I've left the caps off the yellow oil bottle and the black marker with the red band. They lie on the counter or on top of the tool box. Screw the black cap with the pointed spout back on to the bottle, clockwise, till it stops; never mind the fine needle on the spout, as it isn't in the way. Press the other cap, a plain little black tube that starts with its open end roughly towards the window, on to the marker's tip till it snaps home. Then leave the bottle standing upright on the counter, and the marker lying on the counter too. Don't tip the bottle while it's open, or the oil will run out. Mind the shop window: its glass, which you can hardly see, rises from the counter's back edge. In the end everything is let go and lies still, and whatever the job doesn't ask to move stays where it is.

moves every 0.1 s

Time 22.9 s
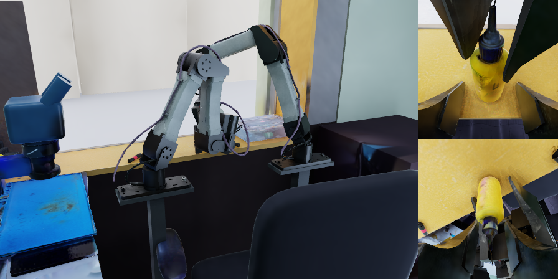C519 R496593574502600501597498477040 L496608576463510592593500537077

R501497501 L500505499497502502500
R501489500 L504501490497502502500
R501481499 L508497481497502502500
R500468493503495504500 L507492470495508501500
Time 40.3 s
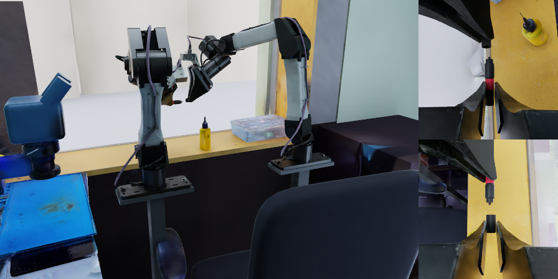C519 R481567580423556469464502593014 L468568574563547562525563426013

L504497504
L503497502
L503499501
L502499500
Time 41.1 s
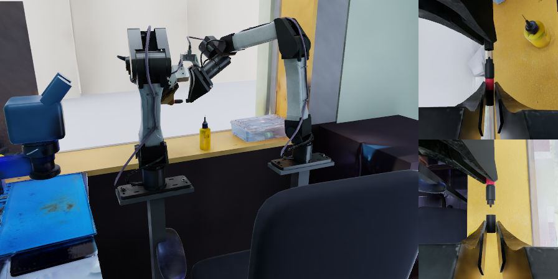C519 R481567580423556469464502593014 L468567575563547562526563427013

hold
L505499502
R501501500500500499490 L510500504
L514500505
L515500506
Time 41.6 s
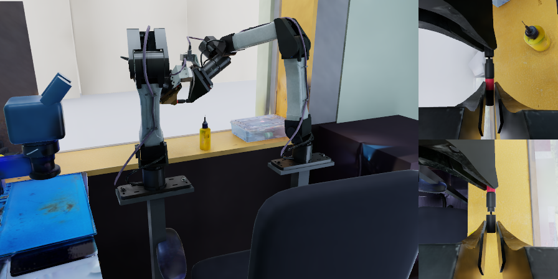C519 R481567580424557469464502593014 L471568576563547562525564427013

R497498499501499502490 L515498503500501498490
R493494497501498504490 L516496500500504496490
R485487490501494509490 L526491497503511493490
R477479483501490514490 L537485494505517490490
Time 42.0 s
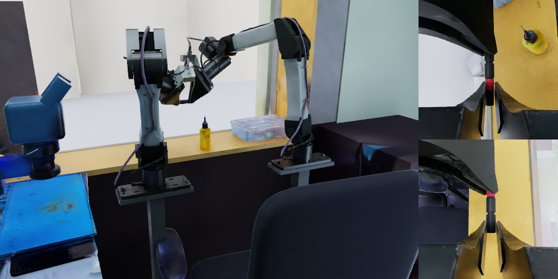C519 R481568579424557468464503593014 L473568576562547562527562426013

R471472478502487518490 L544481490506522488490
R465463473502483523490 L553475487508526485490
R465463474503483523490 L552475487508526486490
R466464475503484522490 L550476487507525486490
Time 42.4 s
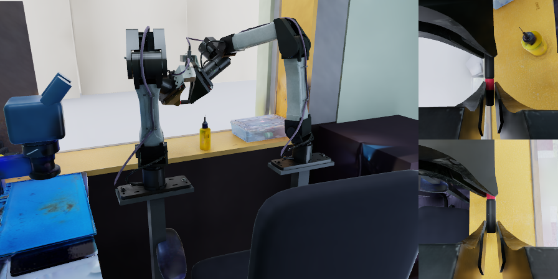C519 R481568579424557468464504593014 L474568576562547562526562426013

R466464475503484522490 L549475487507525486490
R466463475503484523490 L549475487507525486490
R474472483502488517490 L538481491506520489490
R480479489502491513490 L529485494505515492490
R482482491502493512490 L525487496504513493490
R486486494502495509490 L519489498504510495490
R490489497502496507490 L514491499503508496490
R492491499502498505490 L510493500503506498490
R495493501502499504490 L506494501503504499490
R496495502502500503490 L504495502502503499490
R498497503502500501490 L501496503502502500490
R499498504502501501490 L499496503502501501490
R501499504501501500490 L497497504502500502490
R503501504501502498490 L494498505502498503490
R503501504501502498490 L493499505502498503490
R503501504 L493498505502498503490
R503501504 L494498505502498503490
R503501504 L494498505502498503490
R503501503 L493499505502498503490
R503501503 L493498505502498503490
R502501502 L494499505501498503490
R502500502 L495498504501499503490
R502500502 L496498504
R501500502 L496498504
R501499502 L497498504
R501499502 L497498503
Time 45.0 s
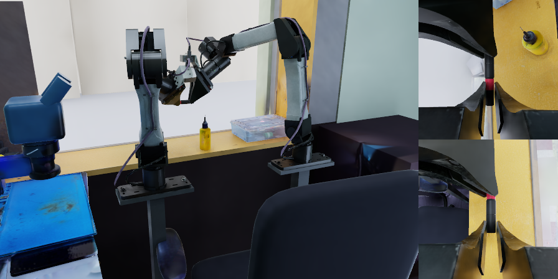C519 R481568579424557469464503593015 L474568576562548562526563426013

L497498503
L498499502
R502501499 L498500501
R502501499
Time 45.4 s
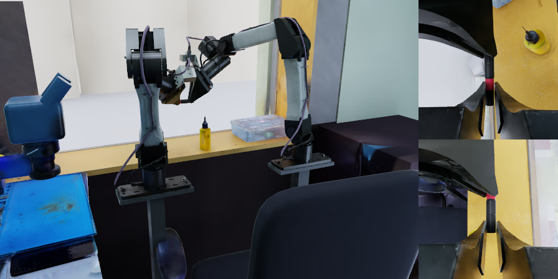C519 R481568580424557470464502593015 L473568577562548562525563427013

R502501498
R502501498
R502501498
R502501499
R502501499
R502501498
R502501499
R502501499
R501501499 L500500500
R501501500
R501501500500500499526
R501501499500500499526
R500501499500500500522
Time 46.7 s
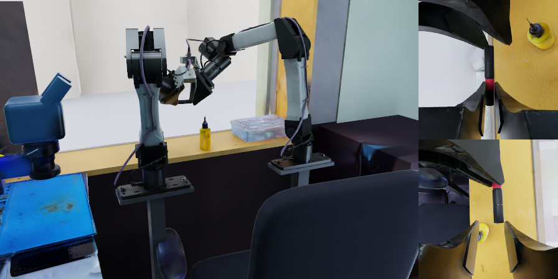C519 R483569579427561470466505594039 L471569577557550564525564427013

R494496501501499504500 L507498498500503497490
R492494501501499505500 L509498497500504496490
R492494502501499505500 L509498497500504496490
R492494502501499505500 L509498497500504496490
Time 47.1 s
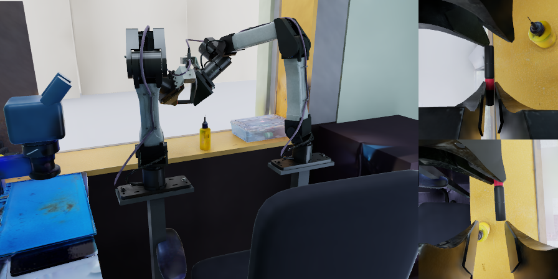C519 R484570580427561470466505594040 L471569577557550565525564427013

R494493502501499505500 L508507495497503494490
R497492502501499505500 L505516492492501492490
R502491502500499503500 L501531491486497489490
R506490503 L498546491481494487490
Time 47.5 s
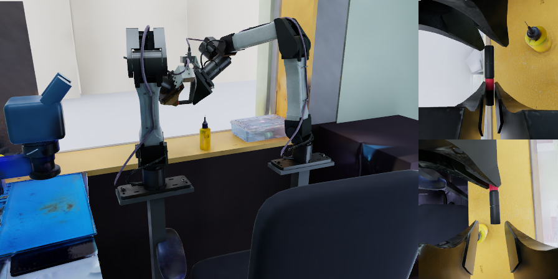C519 R483569580426560471466504594040 L472569577560549563527561426013

R509488503 L497556491477493485490
R511486502 L496559493476492484490
R513483500 L496554495477491484490
R513479499501498502500 L497552495478491484490
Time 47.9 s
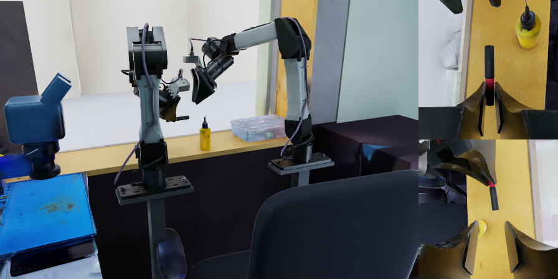C519 R486569583425560471467505594040 L469586577562555556542537417013

R514476499501498503500 L498551493479491484490
R514475499501498503500 L498549492479491485490
R511478498501498502500 L500538490484493488490
R510481497500497502500 L502533490486494489490
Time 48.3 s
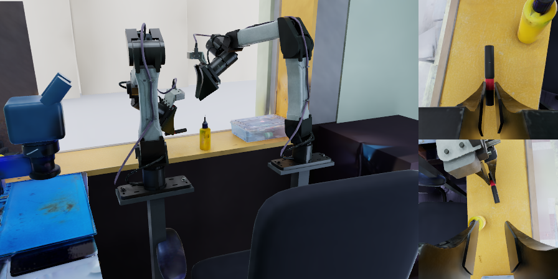C519 R489566584425560472467503594040 L467597577563557552552518417013

R509483496500497502500 L503529490488495490490
R510483497 L503531490487496490490
R509483498 L503530488487496491490
R507483497 L504524488489497492490
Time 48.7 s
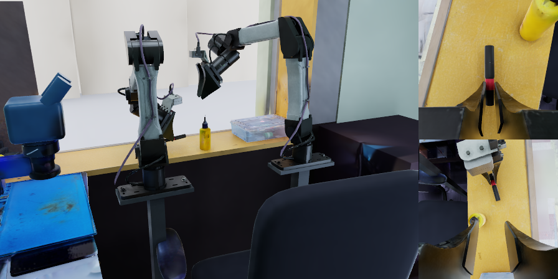C519 R491564585425560471466503594040 L466604577565557550557508418013

R506483497 L504520489492498493490
R506484496 L505519489493499494490
R506484497 L505520489494499495490
R506484497 L506520488494499495490
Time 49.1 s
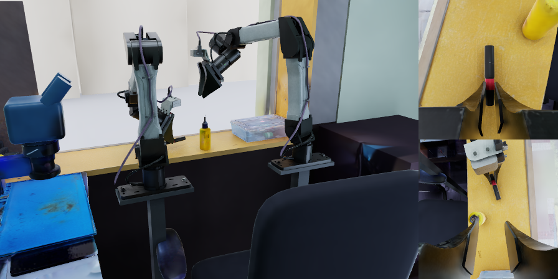C519 R492564585425559471466503594040 L466606578565557550558506419013

R506484497 L506521487493499495490
R505484496 L506520486493499495490
R504485496 L506517486493499496490
R503486495 L506514486494499496490
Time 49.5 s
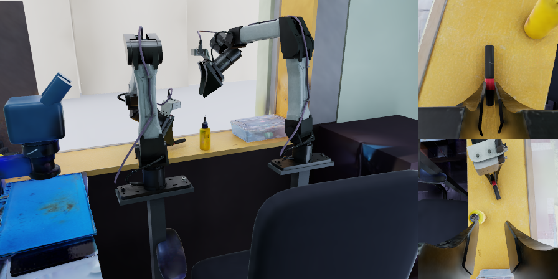C519 R492563586425559471466503594040 L466608578565557550558505419013

R503486495 L506513486494500496490
R503486496 L506514485494500496490
R503486496 L506514485494500496490
R502488496 L505512487494500497490
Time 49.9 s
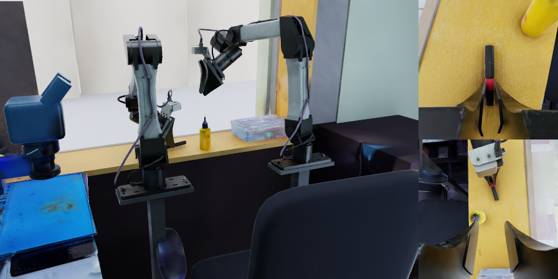C519 R492561585425559471465502594040 L467610576566557549558501419013

R502492497 L503507492496500498490
R501497498 L501502497
L501501497
L501501497
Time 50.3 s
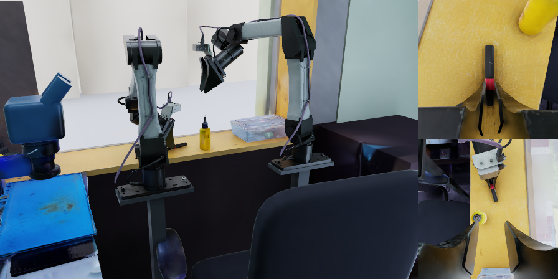C519 R493559584424558470465502594040 L467611575567557548558500419013

R499502501 L501501497
R499502501 L501501497
R499502501 L501501497
R499502501 L501501498
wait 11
L500500499500500500528
L500500499500500500528
L500500500500500500523
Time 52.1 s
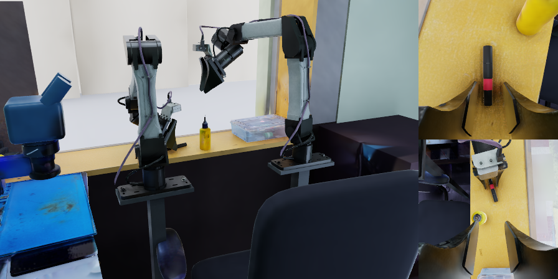C519 R493559584424558470465502594040 L467611574568557547558498419039

L498500501
L498500502
L498500501
L498500501
L498491501
L498482501
L492468497
L486454495
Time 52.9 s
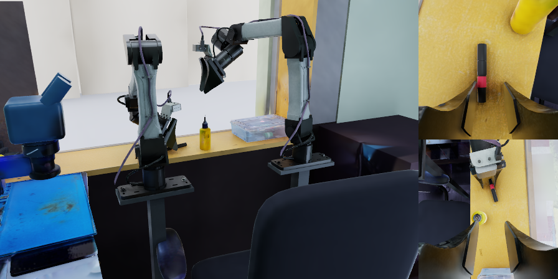C519 R493559584424558470465502594040 L468610572568558545558494419039

L481447498504500502500
L482449497505501502500
L491465496504502501500
L498478496503503500500
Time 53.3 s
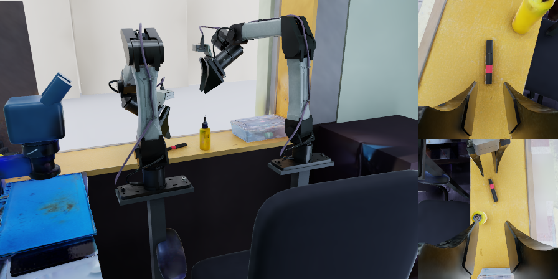C519 R493559584424558470465502594040 L462598571566559547561496421039

L502484500504503499500
L501483505505502500500
L500482507507502500500
L499482508507502500500
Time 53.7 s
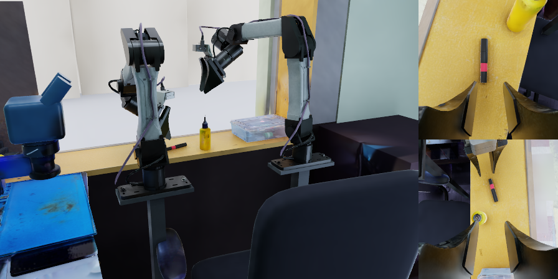C519 R493559584424558470465502594040 L462598569567559545560494420039

L499484508507502501500
L498488507505501501500
L499494503
L499498501
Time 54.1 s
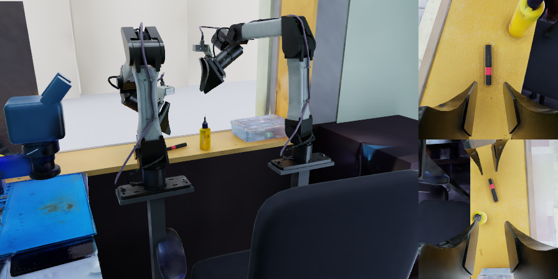C519 R493559584424558470465502594040 L462594571567557548559499419039

hold
hold
hold
hold
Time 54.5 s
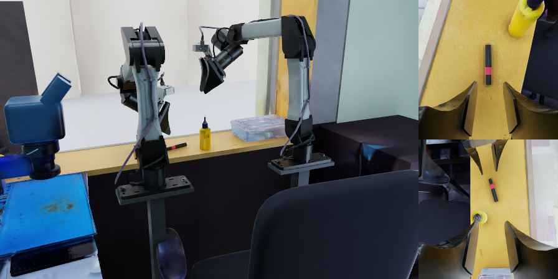C519 R493559584424558470465502593040 L462594571567557548559499419039

hold
hold
hold
hold
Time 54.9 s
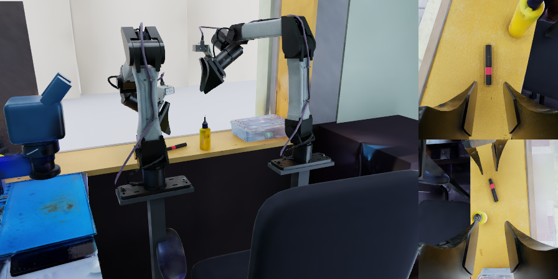C519 R493560584424558470465503593040 L462594571567557548559499419039

hold
hold
hold
hold
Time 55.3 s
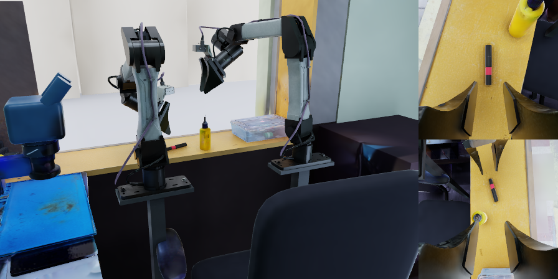C519 R493560584424558470465503593040 L462594571567557548559499419039

done
